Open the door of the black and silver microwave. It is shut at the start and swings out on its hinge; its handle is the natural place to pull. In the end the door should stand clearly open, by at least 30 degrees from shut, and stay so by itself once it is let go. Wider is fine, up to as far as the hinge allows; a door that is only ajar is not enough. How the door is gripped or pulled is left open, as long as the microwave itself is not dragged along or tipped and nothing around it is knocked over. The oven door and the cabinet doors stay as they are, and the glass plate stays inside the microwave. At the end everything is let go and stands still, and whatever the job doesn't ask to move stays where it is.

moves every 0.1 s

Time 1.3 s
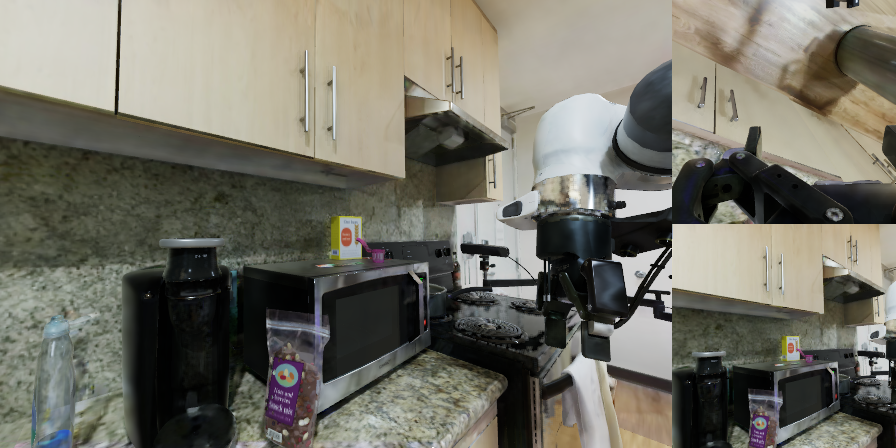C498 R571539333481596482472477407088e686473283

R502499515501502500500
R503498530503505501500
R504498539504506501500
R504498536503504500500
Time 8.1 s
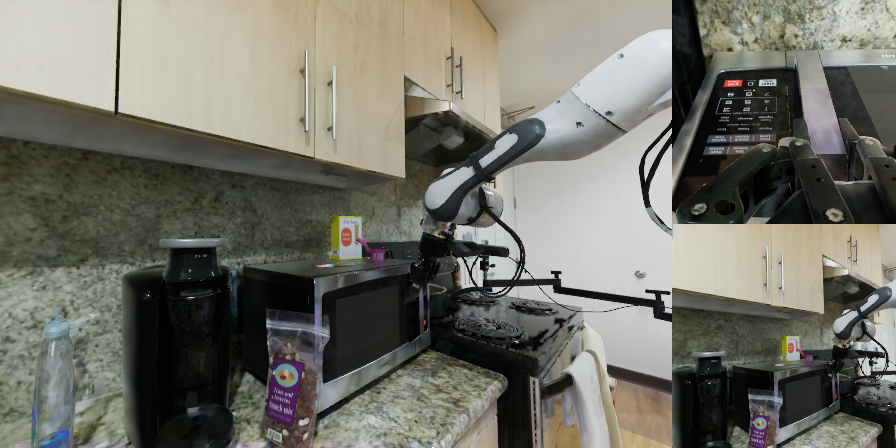C498 R557542443476594525428500430027e623452323

R501500500500500500491
R501500500500500500491
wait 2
R504500495500502500490
R507500491500504500490
R514500479500508500490
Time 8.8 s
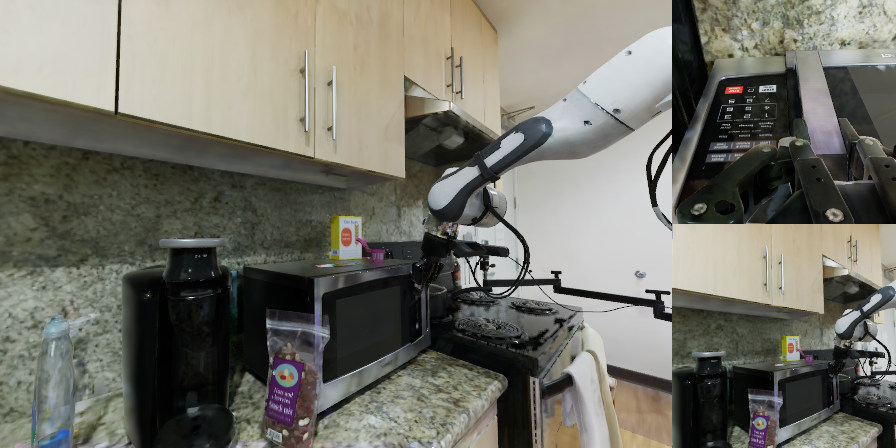C498 R559542441477594525425499434027e626451321

R519500471500511500490
R513500479500507500490
R511500479500507500490
R512499477500510499490
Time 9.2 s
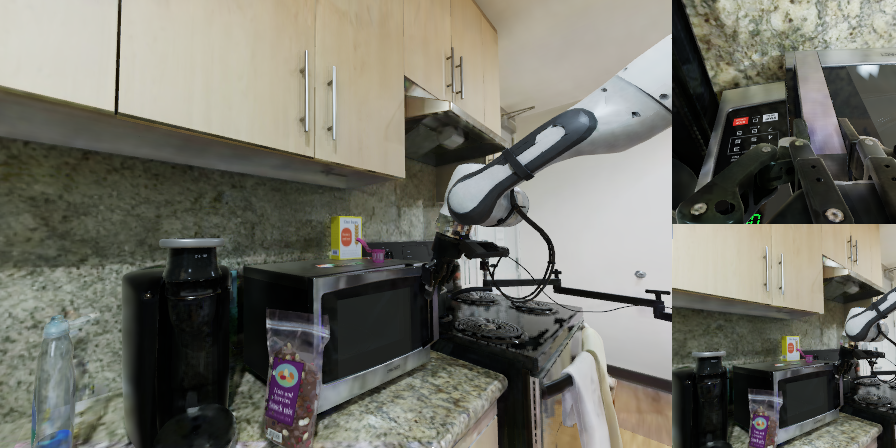C498 R564542432480594528417499444027e635450314

R517500466501511499490
R516500463501511500490
R513499466500511500490
R511499467500511499490
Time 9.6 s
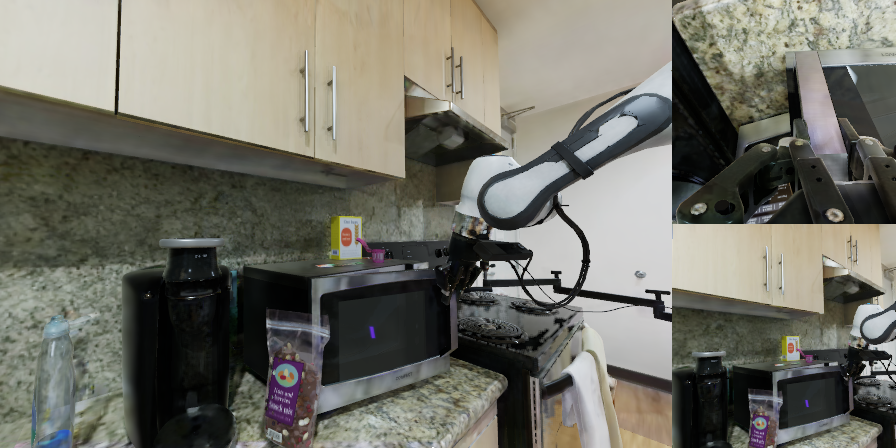C498 R570542418485594530409499459027e646450304

R510499466500511499490
R509499464501511500490
R507499465501511500490
R505499465501511500490
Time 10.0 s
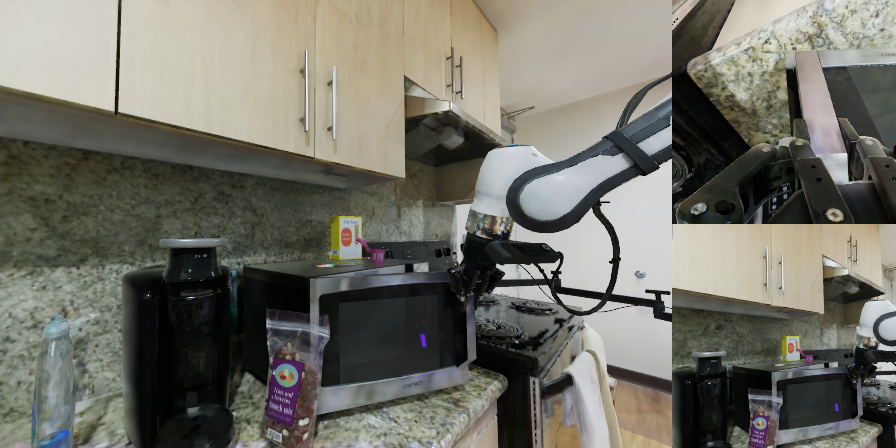C498 R574542404490594533403499474027e653453292

R503499465500511499490
R503499464500511499490
R500499464501511500490
R498499464501511500490
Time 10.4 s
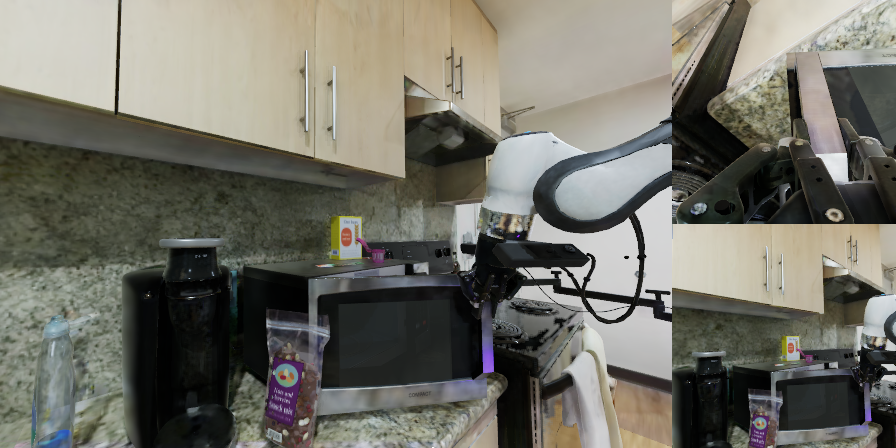C498 R575542389496594533400500491026e658456282

R497499467501510500490
R497499480500506500490
R496499485500505500490
R496499485500505500490
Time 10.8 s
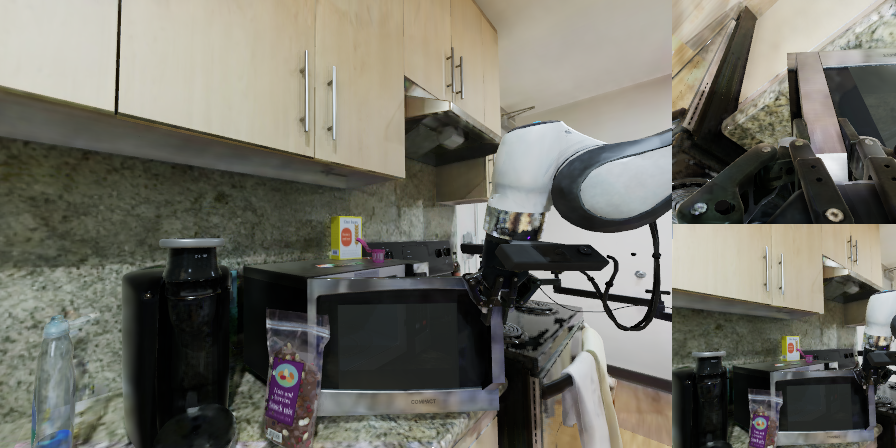C498 R575542381500594533400500501027e660459277

R495499482501505500490
R495499485501503501490
R495499489501503501490
R495499490
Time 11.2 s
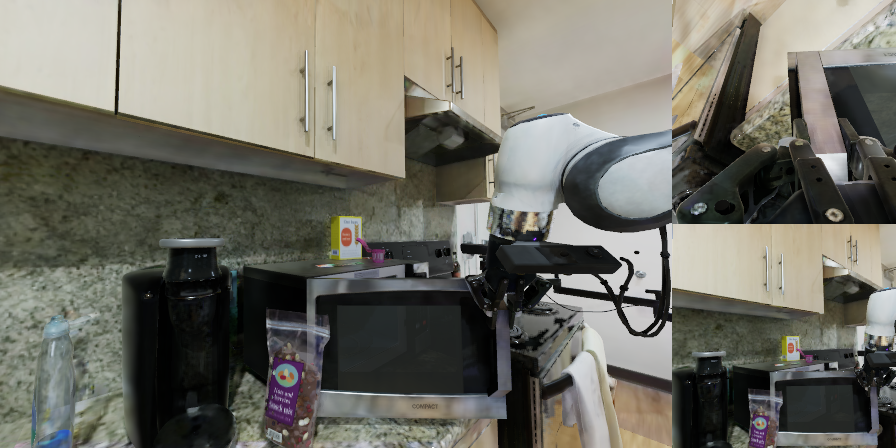C498 R574542375503594534400500507027e661461274

R496499491500502501490
R496499492500502501490
R496499491500502501490
R496499492500502500490
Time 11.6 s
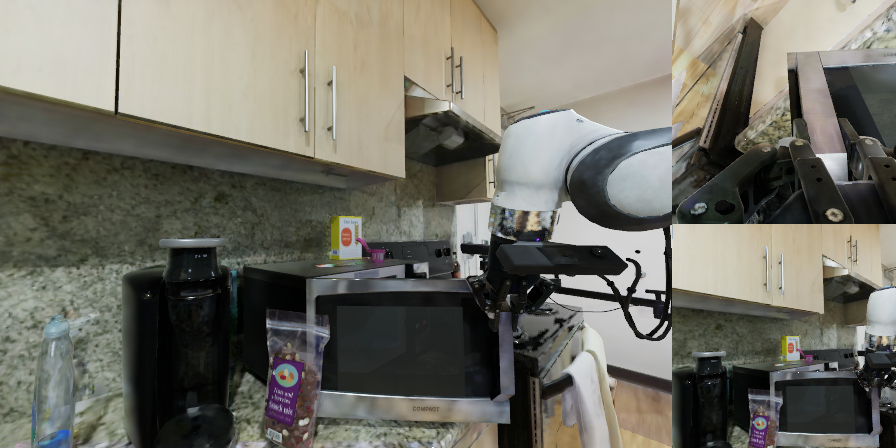C498 R574542373503594534400500509027e662461273

R496499495
R497499498
R497499499
R497499499
R497499499
R497499499
R497499499
R497499499
R497499499
R497499499
R497499499
R497499499
R497499499
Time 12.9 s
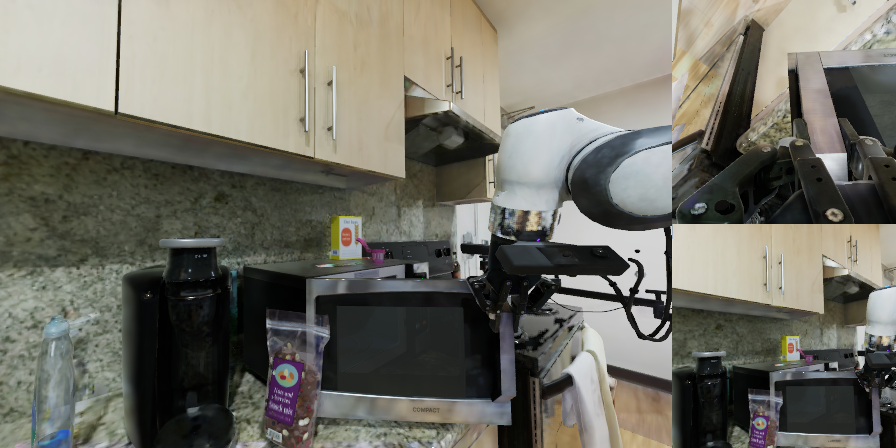C498 R573542372504594533401500511027e662461272

R497498499501500501540
R497498499501500501540
R498497499501500501540
R502498499500500499540
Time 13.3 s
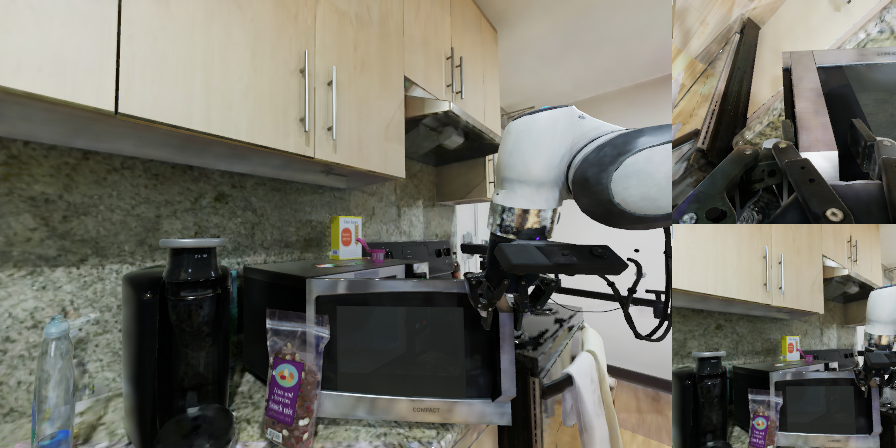C498 R572541372503594534401499510050e662462272

R502490493500500499540
R501482486500500499534
R500469477500500500525
R501462472500501500517
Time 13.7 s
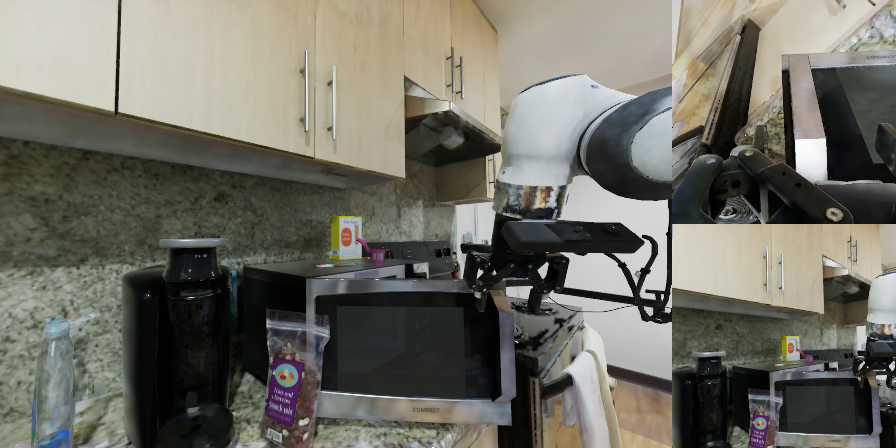C498 R571532365502594535400499510084e666465270

R500463474499501499508
R500468477
R501485490
R502496497
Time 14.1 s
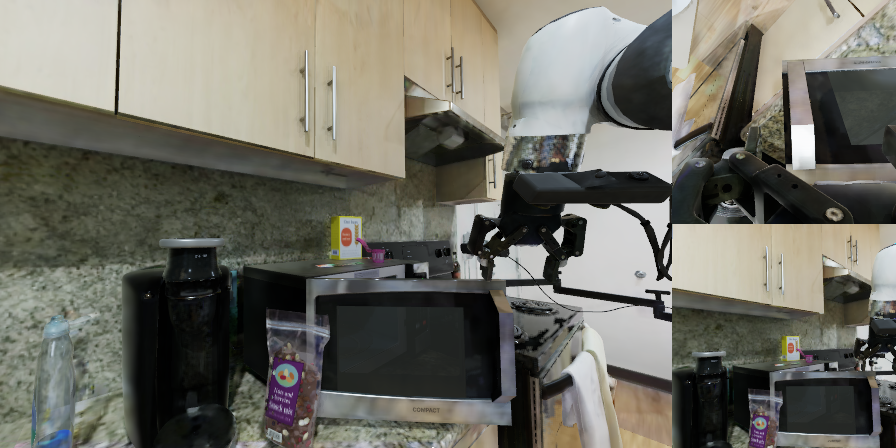C498 R571521358503594533401500510088e668467268

R503503501
R502501501
R502501501
R502501501
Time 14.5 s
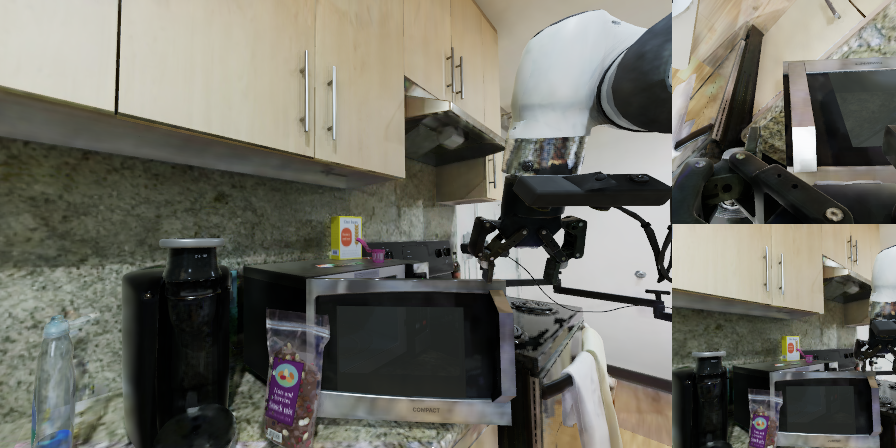C498 R571521358503594533401500510088e668467268

R502501501
R502500501
R502500501
hold
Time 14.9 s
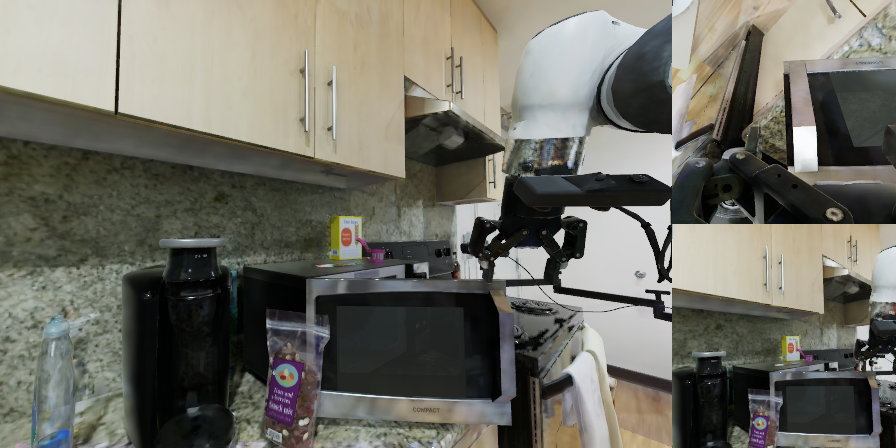C498 R571521358503594533401500511088e668467268

hold
hold
hold
hold
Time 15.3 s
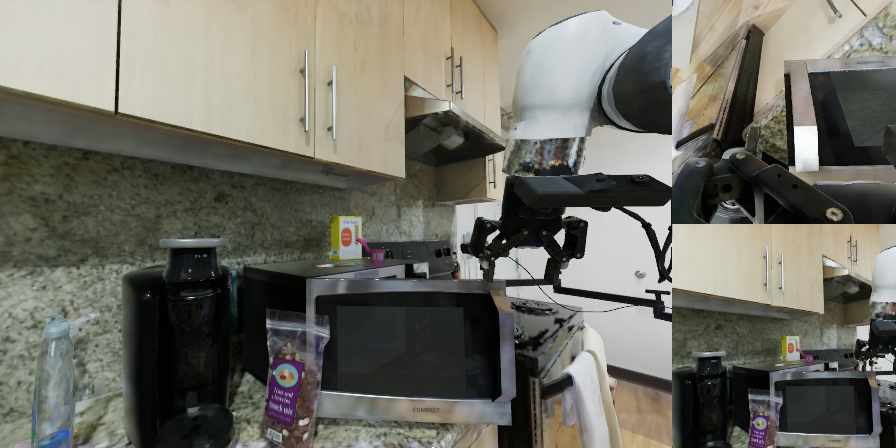C498 R571521358504594534401500511088e669467268

hold
hold
hold
hold
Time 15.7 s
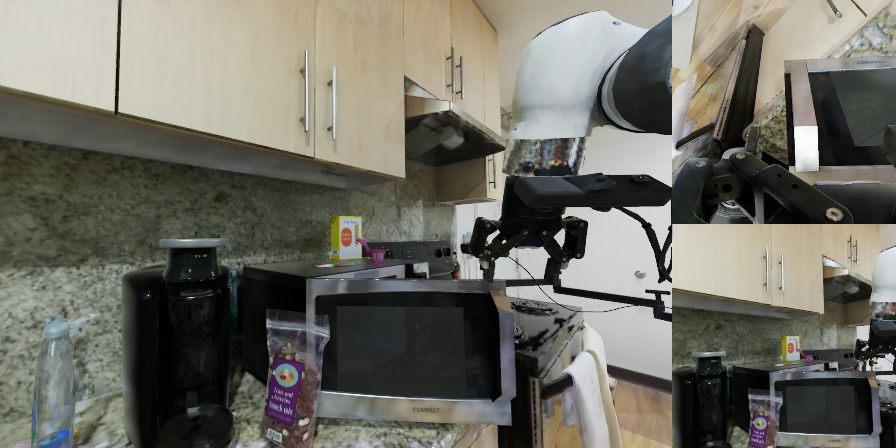C498 R571521358504594534401500511088e669467268

done
